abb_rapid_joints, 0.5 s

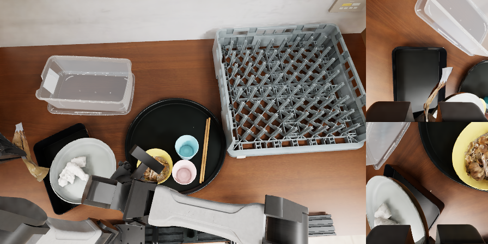R joints 76 108 86 -37 18 108, 133 231 147, 42 41 -81, -47 -67 -58, 5. L joints 52 102 103 -87 23 22, 223 443 216, 34 -20 -92, 43 -84 34, 5. Camera 69 22 794, 36 -2 -93, -5 -100 0
T_ROB_R: MoveAbsJ [75.8,108.2,86.5,-36.9,17.6,108.0], vmax, fine, tool0;
T_ROB_R: g_MoveTo 4.5;
T_ROB_L: MoveAbsJ [51.6,102.4,102.5,-86.7,22.7,21.7], vmax, fine, tool0;
T_ROB_L: g_MoveTo 5.0;

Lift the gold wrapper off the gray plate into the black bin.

T_ROB_R: g_MoveTo 0.0;
T_ROB_L: MoveAbsJ [52.8,111.4,97.2,-80.6,21.7,28.8], vmax, fine, tool0;
T_ROB_L: g_MoveTo 0.0;
